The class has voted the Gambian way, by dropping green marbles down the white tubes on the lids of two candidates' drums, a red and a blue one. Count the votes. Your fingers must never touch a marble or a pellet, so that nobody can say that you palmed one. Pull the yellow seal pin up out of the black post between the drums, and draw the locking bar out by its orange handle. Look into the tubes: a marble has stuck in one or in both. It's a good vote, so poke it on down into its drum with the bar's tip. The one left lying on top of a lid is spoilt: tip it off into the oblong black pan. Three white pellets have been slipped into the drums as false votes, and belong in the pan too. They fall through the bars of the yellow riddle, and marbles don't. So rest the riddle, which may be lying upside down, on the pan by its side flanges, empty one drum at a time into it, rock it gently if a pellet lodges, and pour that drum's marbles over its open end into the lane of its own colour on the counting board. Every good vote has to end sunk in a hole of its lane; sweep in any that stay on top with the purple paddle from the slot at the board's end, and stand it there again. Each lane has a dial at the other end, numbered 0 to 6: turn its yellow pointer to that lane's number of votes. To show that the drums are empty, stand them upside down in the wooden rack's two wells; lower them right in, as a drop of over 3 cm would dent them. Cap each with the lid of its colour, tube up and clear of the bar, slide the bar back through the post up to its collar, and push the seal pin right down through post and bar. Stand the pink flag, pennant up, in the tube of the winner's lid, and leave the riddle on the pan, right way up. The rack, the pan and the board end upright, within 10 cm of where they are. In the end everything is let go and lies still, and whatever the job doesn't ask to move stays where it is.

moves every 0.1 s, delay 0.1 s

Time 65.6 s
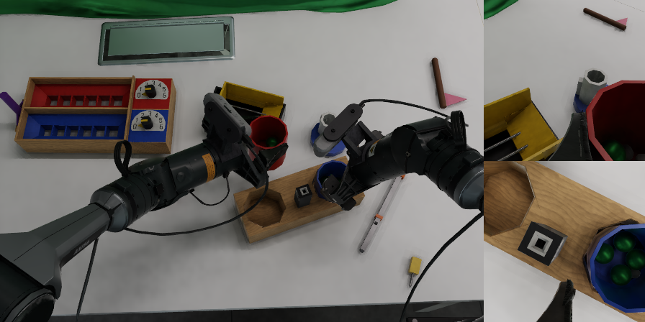C567 R536686323473595518568505573085 L506672340572542555564490424064

R500506505505497499500 L499487554480463493490
R500502505 L499491543479464491490
R500501504 L498493536479465490490
R500501503 L498497526479465489490
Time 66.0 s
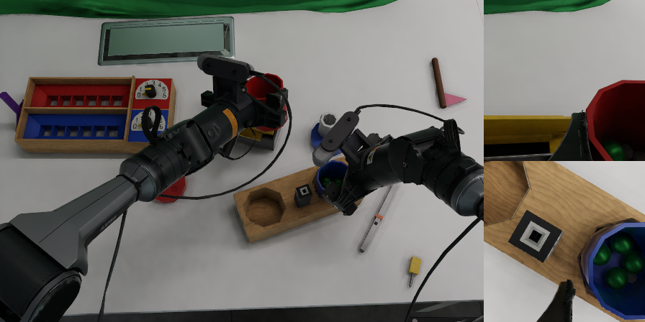C567 R536689323474594521565501576085 L504669358548552570587470462064

R500501503 L498499520480466490490
R500501502 L499503510479466490490
R500501502 L499505503478466490490
L500507494478467490490
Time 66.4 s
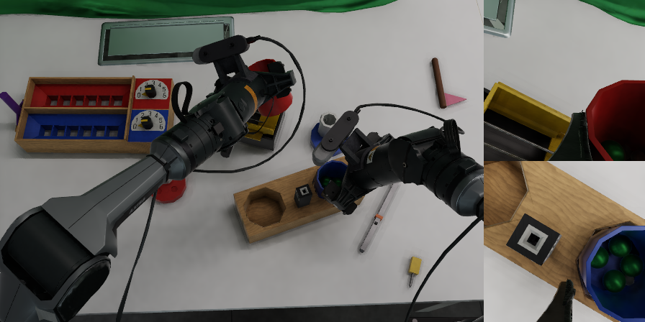C567 R536689324474594522565500576085 L502670364526565572590457506064

L500508489479469491490
L501507487484476493490
L501505488488482496490
L502502493493490498490
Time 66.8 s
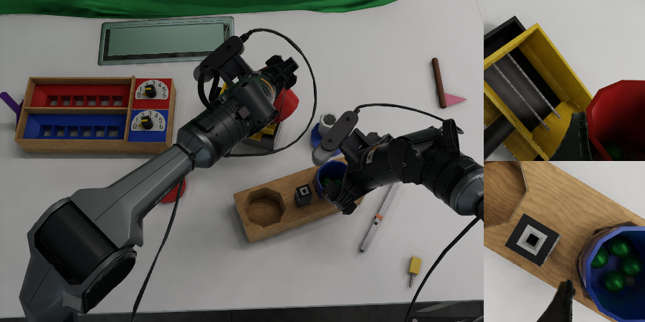C567 R536689324474594522565500576085 L502673360510578562577454544064

L503499497497496499490
L503498500
L503497501
L503497501
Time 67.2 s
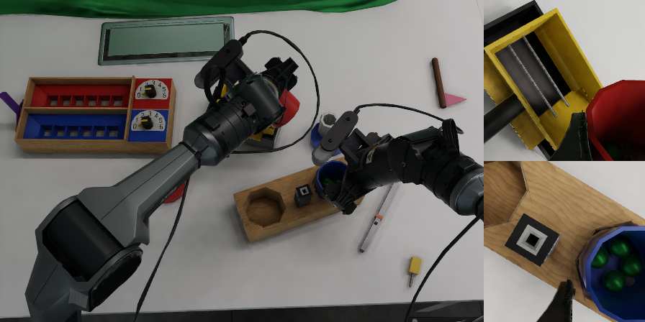C567 R536689324474594522565500576085 L502674359507580559574456551064

L503497501
L503498501
L502499500
hold
hold
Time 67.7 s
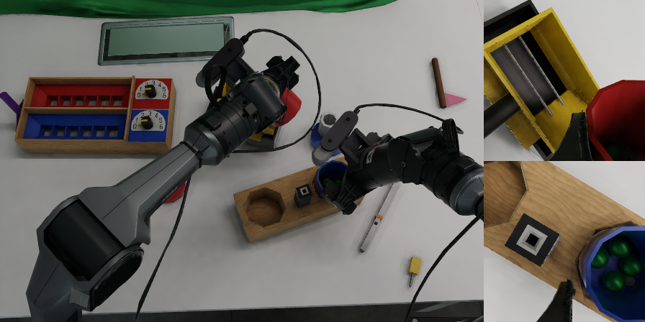C567 R536689324474594522565500576085 L502674359508580559574455551064

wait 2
R498506501 L500505502497497496490
R496511503 L500510503494495492490
R495516504 L499519504488492487490
R495519503 L498524507485489482490
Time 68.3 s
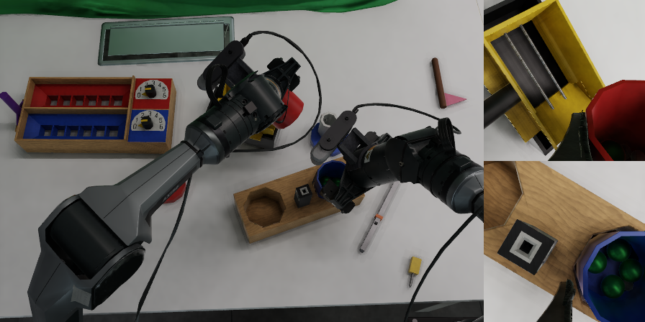C567 R535691325474594523565500576085 L503676358510582556570455555064

R495518502 L498524509484487479490
R495517501 L499523509484487478490
R496511500 L499519508484488477490
R498506499 L498516507485489477490
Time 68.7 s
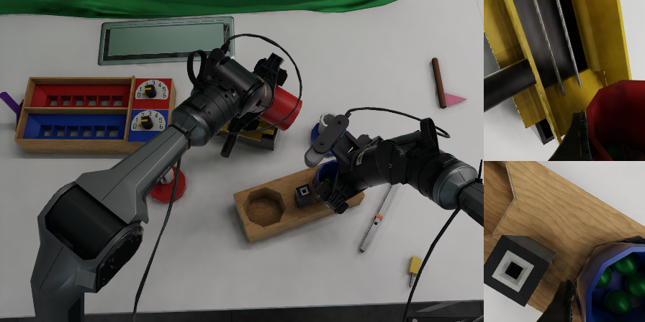C567 R534696326474594523565499576085 L502684360521588543550453572064

R499502498 L497510506487490479490
R499501498 L497505506489492482490
R500501497 L497502506490493483490
R500501497 L496501506491493483490
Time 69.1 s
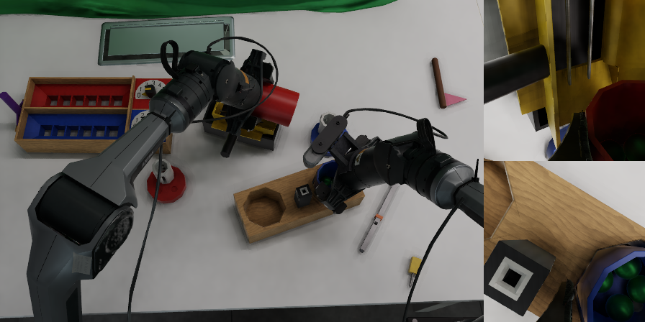C567 R534697327474594523565499576085 L502687361537587533531455584064

R500501498 L495501505491493483490
L494500505491493483490
L494499506491493483490
L493499506491493483490
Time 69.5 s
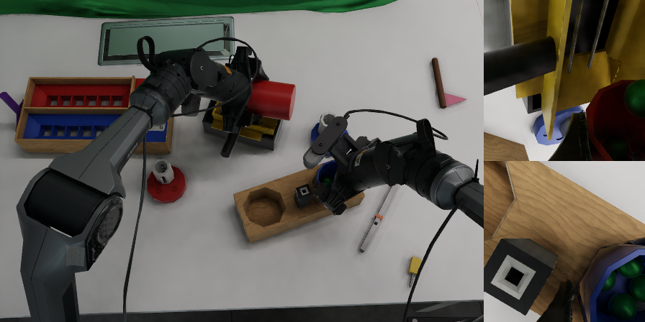C567 R534697326474594522565500576085 L501687362551582527517459590064

L493500505491493483490
L492501503491494483490
L492502501491494481490
L491502501490494479490
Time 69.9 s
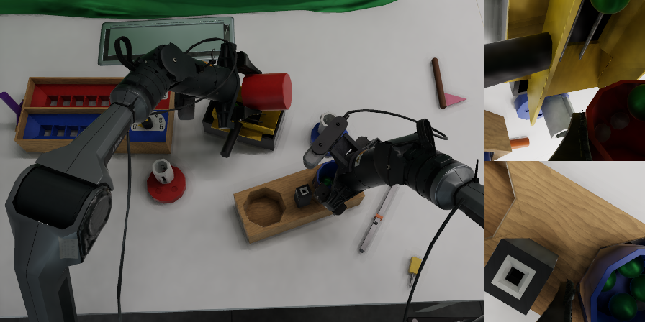C567 R534697326474594522565500576085 L500686364564572526503464593064

L491502501490494476490
L491501501490494475490
L491501500491495474490
L491501500492495473490
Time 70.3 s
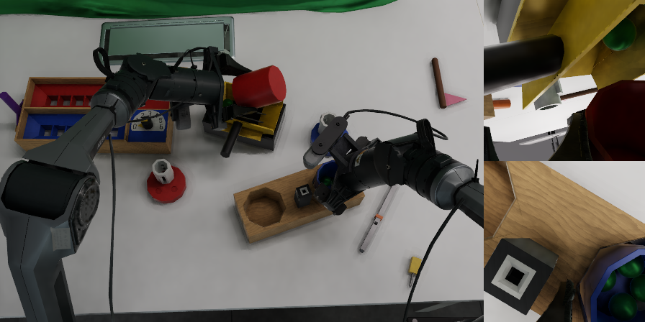C567 R534697326474594522565500576085 L497686364579556525488474596064

L493500500494496476490
L494500500496496479490
L496499499498498487490
L497498499499499493490
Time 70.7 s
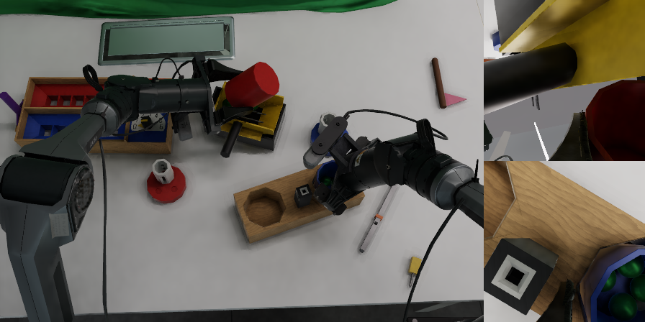C567 R534697326474594522565500576085 L496687364589538527478483596064

L497498499499499496490
L497499499499499497490
L497499498498500497490
L497499498
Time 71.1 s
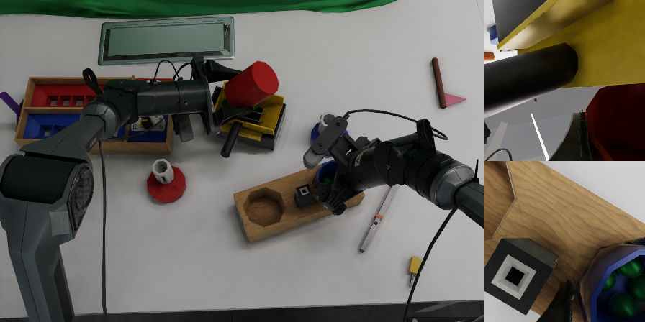C567 R534697326474594522565500576085 L496687364590535527477484596064

L498499499
hold
hold
hold
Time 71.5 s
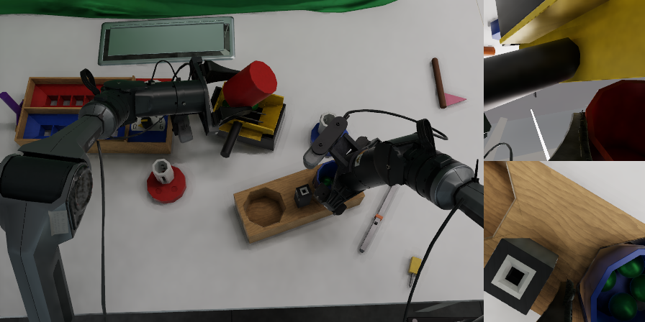C567 R534697326474594522565500576085 L495686364590534527477485596064

hold
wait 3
R500500500500500500467
R500500500500500500467
R500500500500500500481
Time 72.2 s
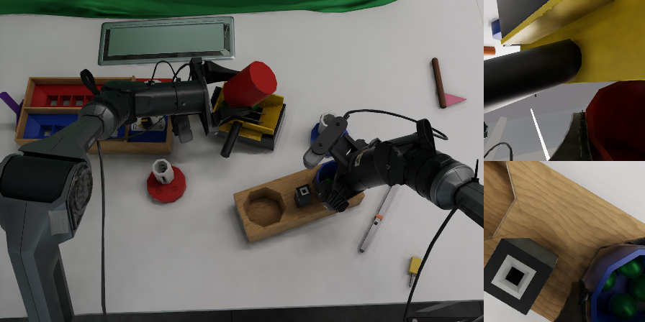C567 R534697326474594522565500576068 L495687364590534527477485596064

R500500500500500500488
R500494500500500500488
R500487500500500500488
R500479499
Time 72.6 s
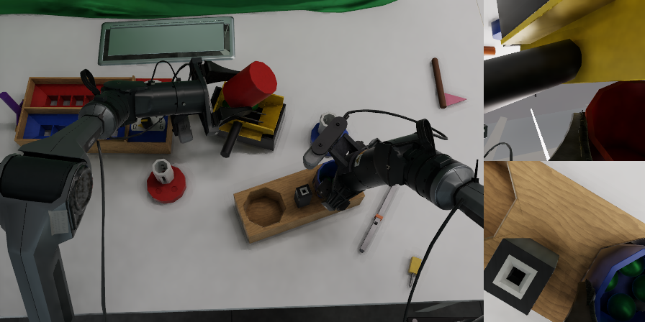C567 R533697326474594522565500576064 L495687364590534527477485596064

R499471501
R500468502
R500467502
R499465503
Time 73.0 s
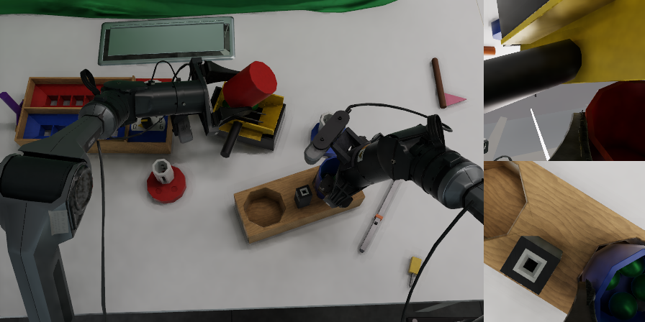C567 R533691325474594521565501576064 L495687364590534527477485596064

R497463505
R485458518504497502490
R472453531508495503490
R457452543511491504490
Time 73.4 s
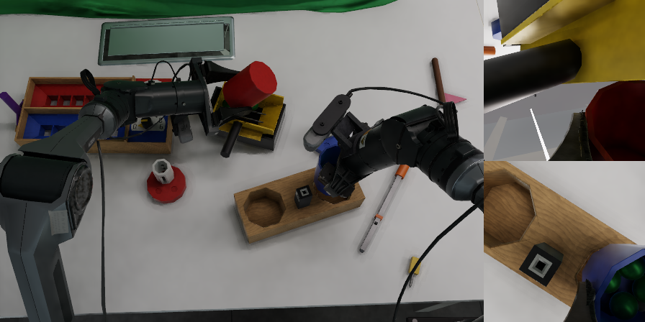C567 R531680328473594521563501577064 L495687364590534527477485596064

R448455547511489504490
R440470528507483502490
R435483507503478499490
R450507472496476494490
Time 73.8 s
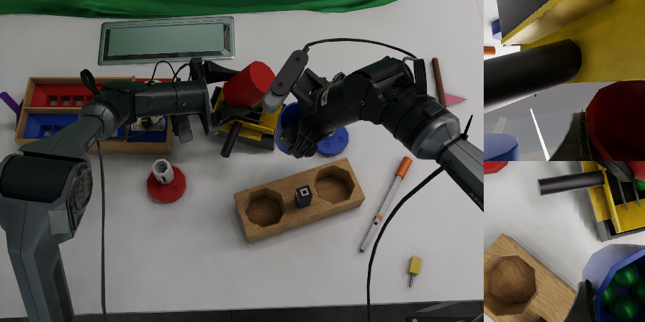C567 R513668339465590525551496586064 L495687364590534527477485596064

R467524448490476490490
R485532440488480489490
R496535440488483489490
R500532459492489492490
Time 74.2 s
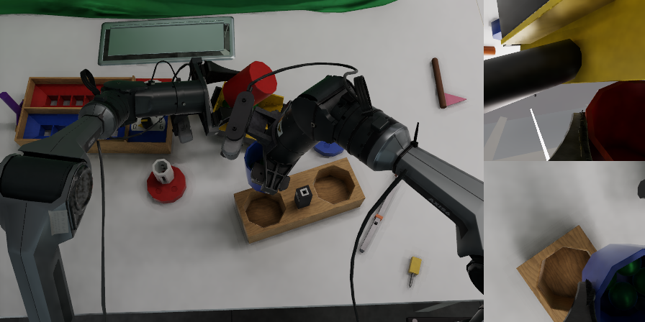C567 R502676323471595507527502596064 L495687364590534527477485596064

R500525478496494496490
R499512493
R497504501
R496500503
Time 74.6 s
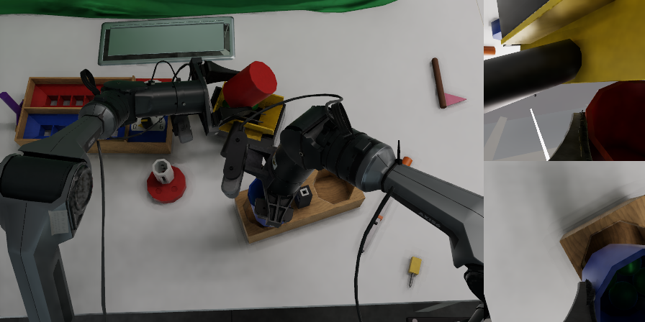C567 R503684314477597498520506598064 L495687364590534527477485596064

R497499503
R497499503
R497499502
R497499502
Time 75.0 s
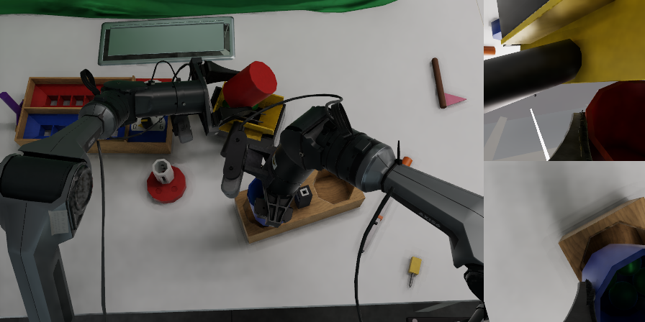C567 R503684314477597499520506598064 L495687364590534527477485596064

R498499502
hold
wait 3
R499503500
R499507500
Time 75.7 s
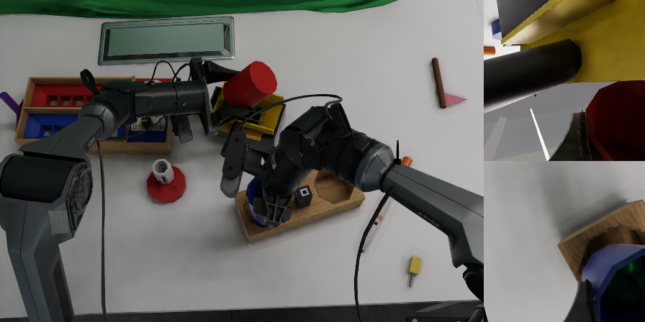C567 R502684314476597499520506598064 L495687364590534527477485596064

R498508502
R497510502
R497509502
R497507502
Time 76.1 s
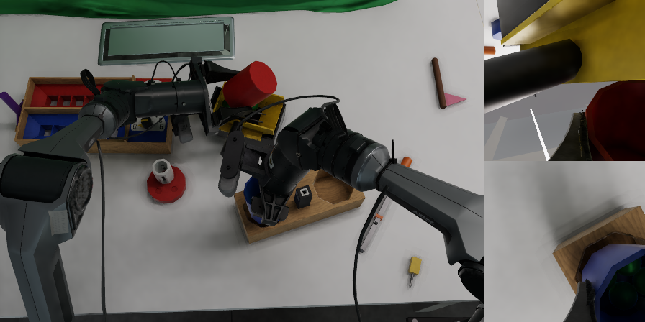C567 R501686315476597500520505598064 L495687364590534527477485596064

R498506502501500501490
R500506501503500503490
R502509499504500505490
R504511498505500506490
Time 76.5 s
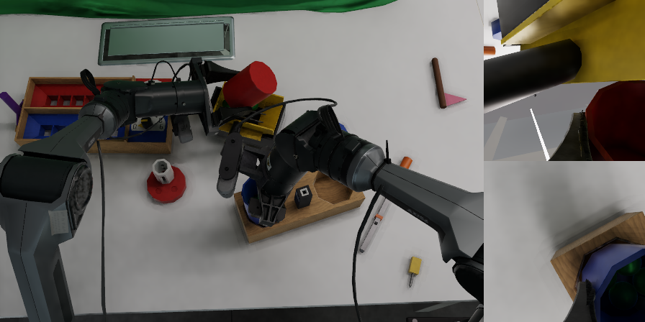C567 R500689316474597500520505598064 L495687364590534527477485596064

R503511498505500505490
R503513499504500504490
R502515499503500504490
R502516500503500504490
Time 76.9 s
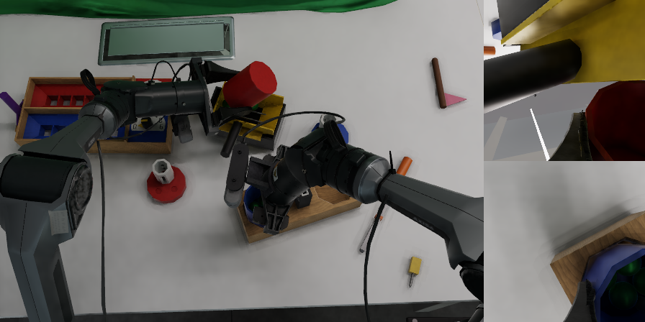C567 R501694315470595504519502598064 L495687364590534527477485596064

R502511500502501502490
R502505500
R502502500
hold
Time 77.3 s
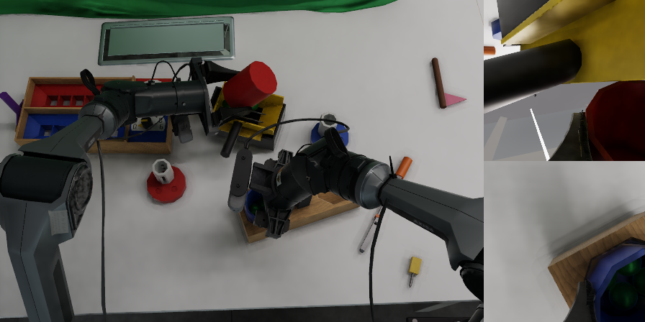C567 R501697315467594506519501598064 L495687364590534527477485596064

R502501500
R502501500
hold
hold
hold
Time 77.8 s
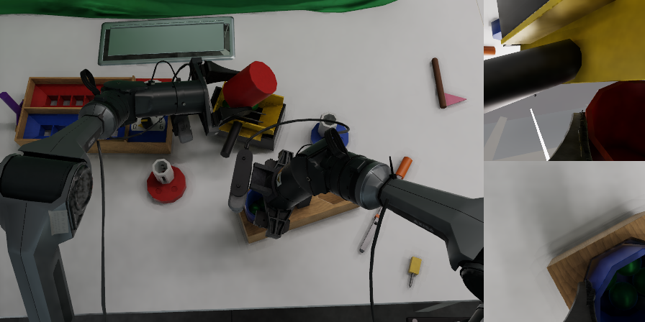C567 R501697315467594506519500598064 L495687364590534527477485596064

hold
hold
R501500500500500500524 L494489502506499503490
R501500500500500500524 L489477505511498507490
R501500499500500500516 L479456509520495513490
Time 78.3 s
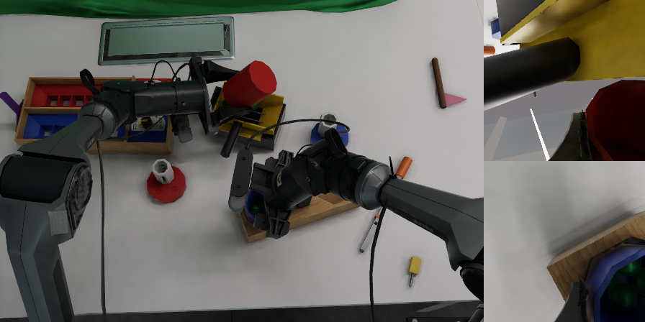C567 R501697315467594506519500598078 L495685364590534527477484596064

L471440512528494518490
R502490499 L472444512526494517490
R503480499 L476456510522495515490
R504466508497508506500 L485476507513497509490
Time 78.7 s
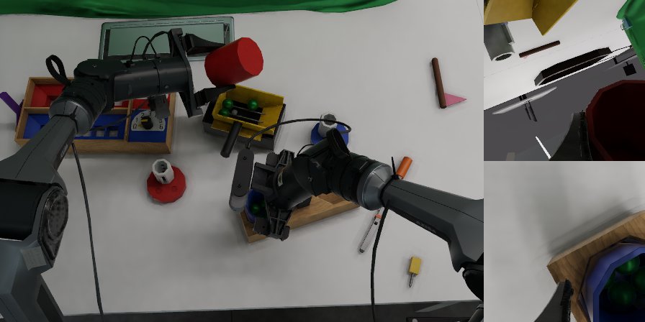C567 R501696315466594507519500598087 L487668367583539541477457587064

R504456518494516512500 L492489505507498505490
R502455529492525519500 L496495504504498503490
R499458533490529524500 L497496503504499503490
R497460535489531526500 L497495503504499502490
